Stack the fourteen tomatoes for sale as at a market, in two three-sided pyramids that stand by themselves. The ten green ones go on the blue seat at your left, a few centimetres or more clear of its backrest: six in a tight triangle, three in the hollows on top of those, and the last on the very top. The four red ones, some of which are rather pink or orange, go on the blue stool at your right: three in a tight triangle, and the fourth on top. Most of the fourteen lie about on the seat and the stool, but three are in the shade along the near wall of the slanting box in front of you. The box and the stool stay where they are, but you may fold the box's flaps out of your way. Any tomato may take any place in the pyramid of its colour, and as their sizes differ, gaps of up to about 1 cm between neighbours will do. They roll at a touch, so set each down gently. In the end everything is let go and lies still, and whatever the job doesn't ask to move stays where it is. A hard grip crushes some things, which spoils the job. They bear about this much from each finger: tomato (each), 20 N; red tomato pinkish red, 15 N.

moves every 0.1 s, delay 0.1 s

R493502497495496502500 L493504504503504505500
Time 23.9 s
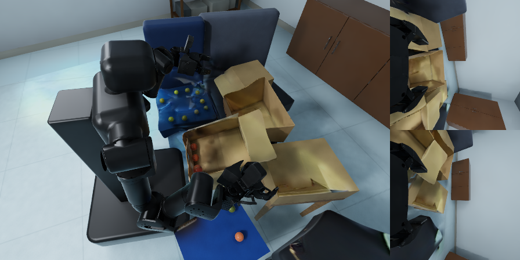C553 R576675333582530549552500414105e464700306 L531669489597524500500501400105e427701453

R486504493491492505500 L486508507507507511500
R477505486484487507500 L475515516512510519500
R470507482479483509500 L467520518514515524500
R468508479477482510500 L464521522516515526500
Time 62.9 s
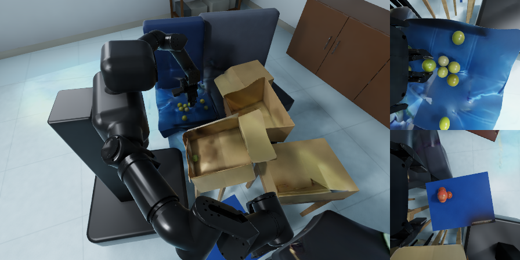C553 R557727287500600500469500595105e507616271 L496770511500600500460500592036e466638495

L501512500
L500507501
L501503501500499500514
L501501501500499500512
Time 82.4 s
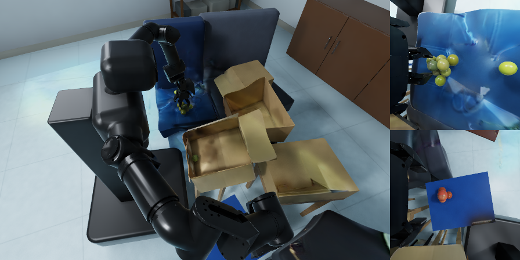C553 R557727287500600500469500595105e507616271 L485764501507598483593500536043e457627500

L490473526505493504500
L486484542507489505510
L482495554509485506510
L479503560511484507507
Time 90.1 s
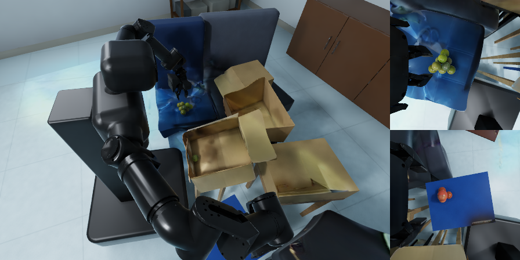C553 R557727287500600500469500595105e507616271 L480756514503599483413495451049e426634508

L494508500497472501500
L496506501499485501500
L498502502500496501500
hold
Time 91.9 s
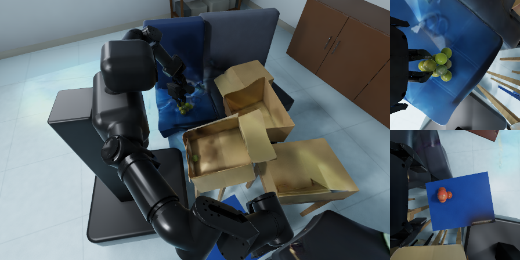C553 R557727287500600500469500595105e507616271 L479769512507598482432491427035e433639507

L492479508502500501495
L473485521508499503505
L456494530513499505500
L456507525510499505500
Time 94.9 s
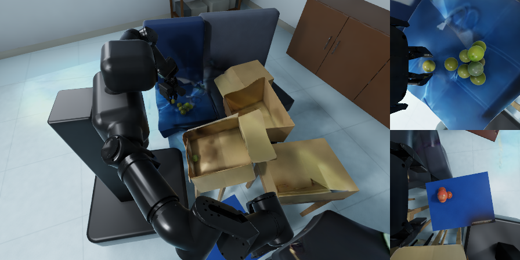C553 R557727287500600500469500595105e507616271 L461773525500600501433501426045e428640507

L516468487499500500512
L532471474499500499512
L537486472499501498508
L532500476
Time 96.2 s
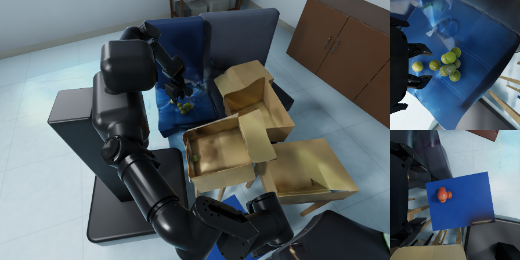C553 R557727287500600500469500595105e507616271 L474768515500600500433500426057e433637507

L500520500
L500514501
L502507501500500500475
L502502500500500500475
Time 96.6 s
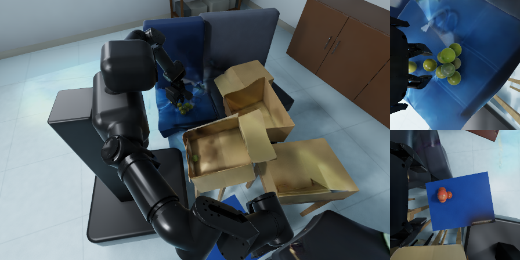C553 R557727287500600500469500595105e507616271 L473775516500600500433500426053e438641506

L503499499500500500483
L502499498500500500495
L505499499500500500495
L508498499500500499495
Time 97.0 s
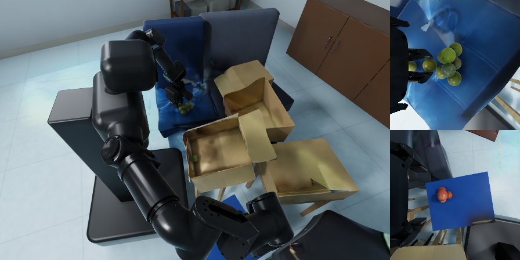C553 R557727287500600500469500595105e507616271 L473775516499600500433500426037e438642506

L507499500500500499506
L505500501
L504500500
hold
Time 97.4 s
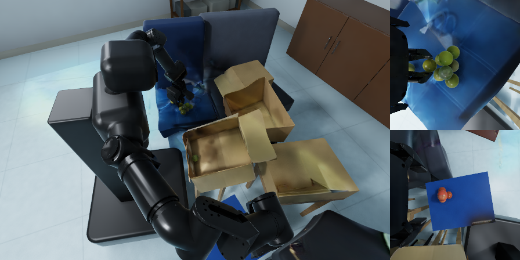C553 R557727287500600500469500595105e507616271 L476775516500600501433501426037e439642506

L500500499500500501514
L500500499500500501512
L500498500500500500508
L500497500
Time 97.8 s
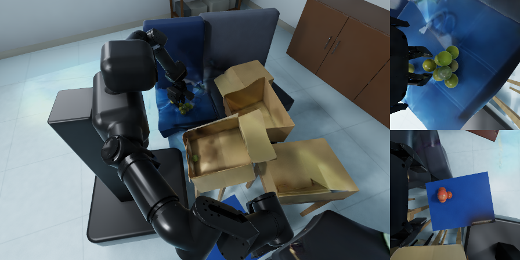C553 R557727287500600500469500595105e507616271 L476775515500600501433500426047e440642506

L500488500
L499479500
L493474504
L486473506
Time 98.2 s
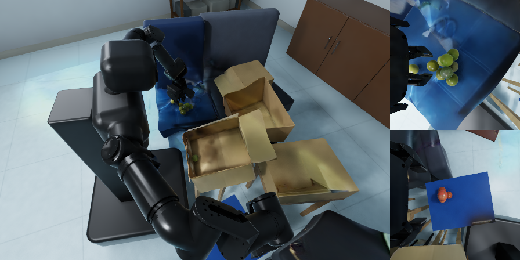C553 R557727287500600500469500595105e507616271 L476769516501600501433501426048e435639507

L472478515500500500507
L462484521499500500507
L465498518
L479507511
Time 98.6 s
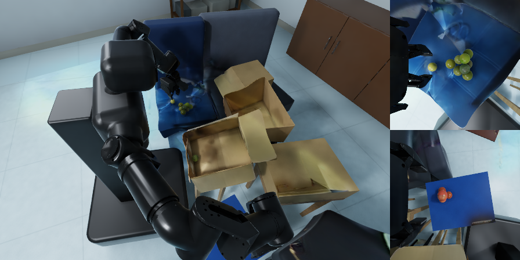C553 R557727287500600500469500595105e507616271 L464761523500600500433500426053e419635508

L490505506
L492503502
L497501499
L497501500
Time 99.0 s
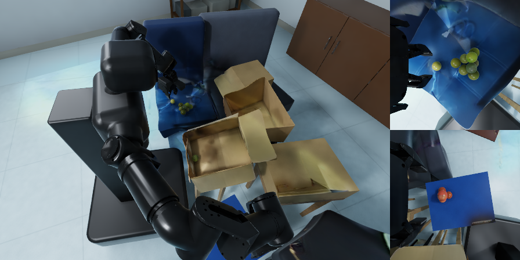C553 R557727287500600500469500595105e507616271 L461762525501600500433501426054e416636508

L497501500
L497501499
L498501499
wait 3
L499509500
L499518500
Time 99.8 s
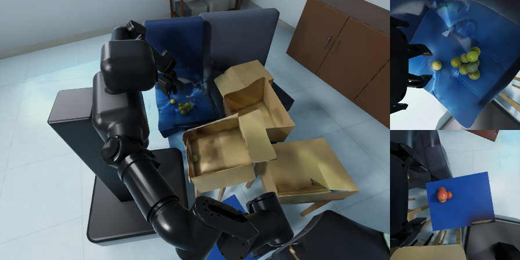C553 R557727287500600500469500595105e507616271 L461763525501600500433500426054e417636508

L498525501
L498527502
L500521502
L501514502
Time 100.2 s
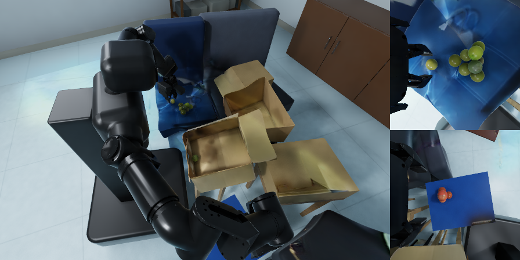C553 R557727287500600500469500595105e507616271 L460773525500600500433500426054e427639508

L502507501501500500475
L504501501501500500475
L504499501500500499483
L504499500500501499495
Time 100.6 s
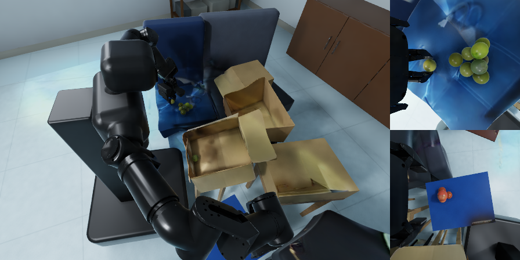C553 R557727287500600500469500595105e507616271 L459776525499600500433500426035e430640507

L506489500500500499495
L506479499500500500495
L519473488499500500505
L531470478498500501500
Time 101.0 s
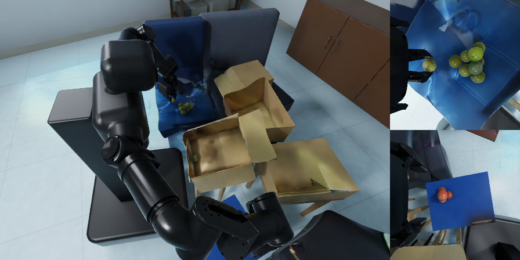C553 R557727287500600500469500595105e507616271 L461770524499600501433500426035e427638508

L543472472
L547475471498501500500
L539486477
L528496485
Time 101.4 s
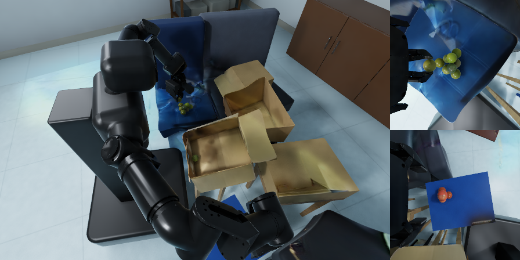C553 R557727287500600500469500595105e507616271 L476760514497600498433496426035e432634508

L511501494
L504500499
hold
hold
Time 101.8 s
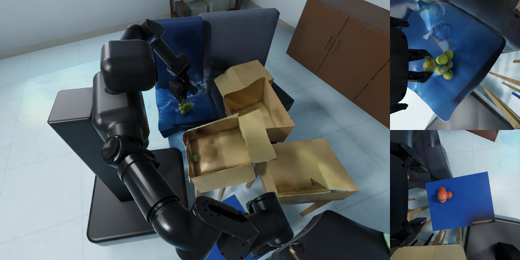C553 R557727287500600500469500595105e507616271 L480760511497600497433496426035e437634507

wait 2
L500507502
L499514503
L498516502
L499514501
L500510500
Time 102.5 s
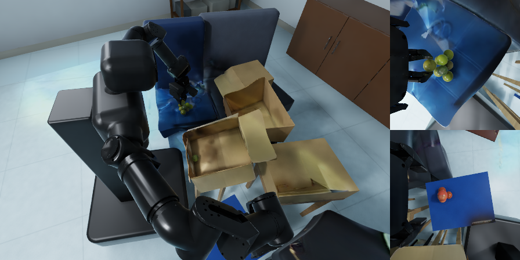C553 R557727287500600500469500595105e507616271 L480765512497600498433496426035e439636507

L501507499
L502504499
L502502499
L502501499499500500514
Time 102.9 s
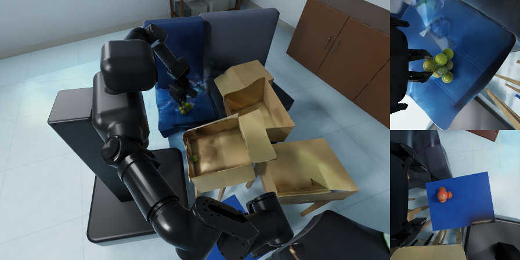C553 R557727287500600500469500595105e507616271 L479768512497600498433496426035e440637506

L502500499499500500512
L501498499499500500508
L501497499
L501483500
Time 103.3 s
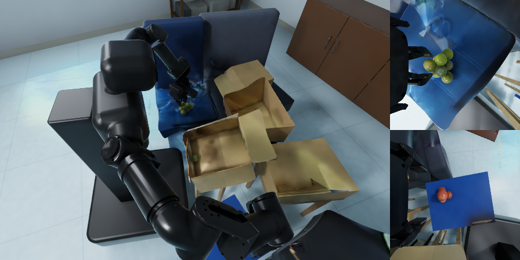C553 R557727287500600500469500595105e507616271 L480767512497600497433496426045e440637506

L500469501
L505453488501511495511
L508444475502521491511
L511448454502527490508
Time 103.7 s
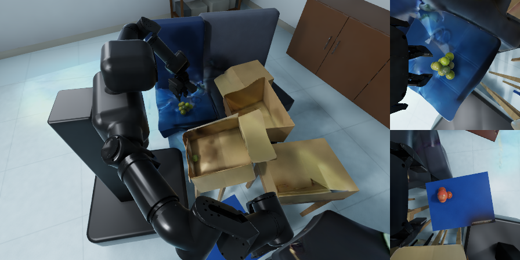C553 R557727287500600500469500595105e507616271 L481752511501600500425500433052e429632508

L514454444503529490500
L514461436503530492500
L515466434504529493500
L513471433505529496500
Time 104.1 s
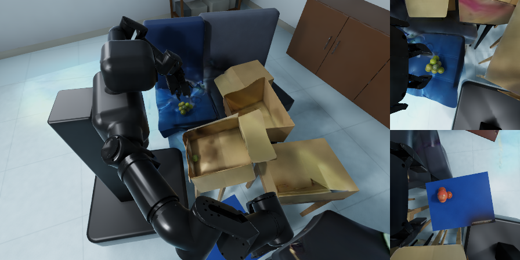C553 R557727287500600500469500595105e507616271 L487734490515599504406515470056e415632508

L512474433506530497500
L513477433507530498500
L513479433507530500500
L514482431506531501500
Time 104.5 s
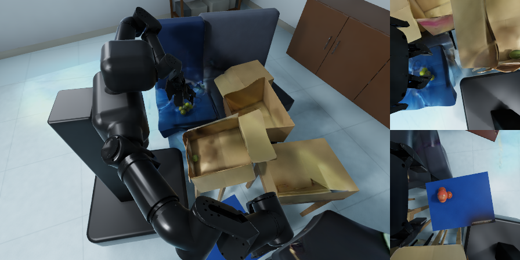C553 R557727287500600500469500595105e507616271 L493723464520598506403519513056e436621506

L514485431505530501500
L514489430505529503500
L515492431505529504500
L517496431504530504500
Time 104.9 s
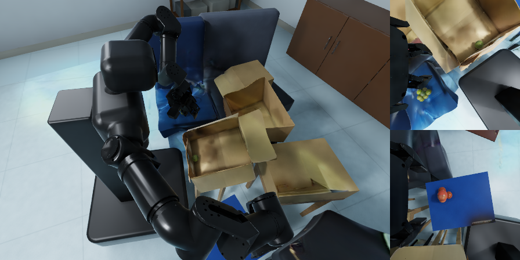C553 R557727287500600500469500595105e507616271 L499718435519598506417513555056e466614493

L517500432504529505500
L517509433503529506500
L518515434502529507500
L516530446501528508500
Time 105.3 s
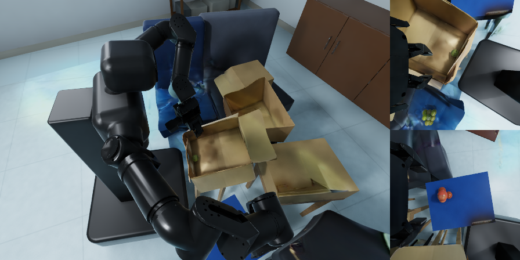C553 R557727287500600500469500595105e507616271 L505720407512599503449504586056e486614471

L515541454500527508500
L509543476500520508500e513544480
L506539492500514506500e504545496
L502523499500505504500
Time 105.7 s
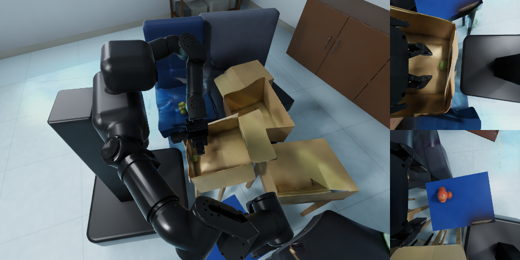C553 R557727287500600500469500595105e507616271 L509735391502600500483500598057e494624457

L501507499
hold
hold
hold
